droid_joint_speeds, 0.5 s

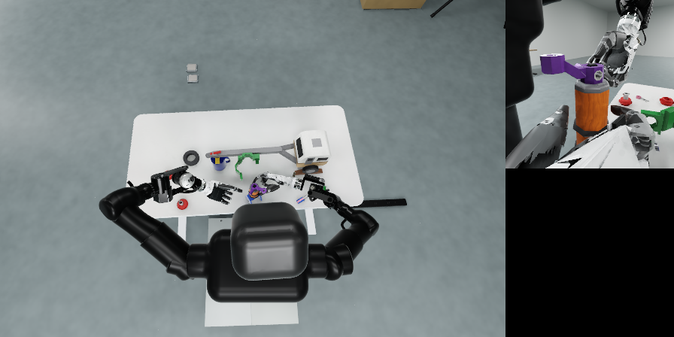R joints 35 -31 26 81 -61 21 29, 295 -7 169, -50 87 1, 87 50 1, 49, tips -17 111 201, -16 175 213, -29 117 165, -49 121 160, -70 124 156. L joints -106 52 37 -109 -49 -11 32, 272 62 207, -1 -100 -4, 15 4 -99, 28, tips 20 106 206, 21 165 209, 30 114 158, 51 119 153, 72 125 149. Camera 2 26 1207, 35 -1 -94, 0 -100 1

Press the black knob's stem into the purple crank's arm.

[0.07, -0.13, 0.13, 0.00, -0.30, 0.08, -0.06, 0.49, 0.000, 0.000, 0.000, 0.000, 0.000, 0.000, 0.000, 0.000, 0.000, 0.000, 0.000, 0.000, 0.000, 0.000, 0.000, -0.14, 0.03, 0.14, -0.09, 0.49, -0.05, -0.32, 0.60, -0.001, -0.007, 0.000, -0.001, 0.007, 0.000, 0.000, 0.000, 0.000, 0.000, 0.000, 0.000, 0.000, 0.000, 0.000]
